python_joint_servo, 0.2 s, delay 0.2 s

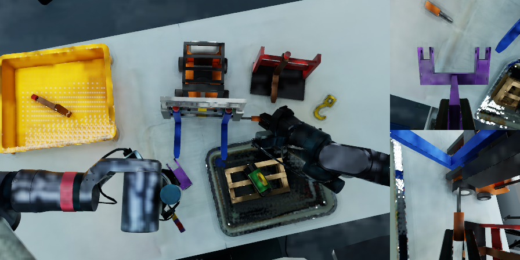R joints -32 -72 62 -108 53 18 -35, 348 -211 90, 66 48 -58, 71 -16 68, 13. L joints -83 59 -77 -138 64 86 -37, 207 112 173, 3 -1 -100, 41 -91 2, 12. Camera 172 24 992, 20 -4 -98, -19 -98 0
right.servo_j([-0.559, -1.262, 1.079, -1.881, 0.932, 0.306, -0.603])
right.gripper.move(0.013)
left.servo_j([-1.440, 1.025, -1.339, -2.415, 1.113, 1.495, -0.637])
left.gripper.move(0.012)

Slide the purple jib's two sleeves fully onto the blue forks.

right.gripper.move(0.000)
left.servo_j([-1.598, 0.691, -1.390, -2.381, 1.062, 1.637, -0.460])
left.gripper.move(0.000)
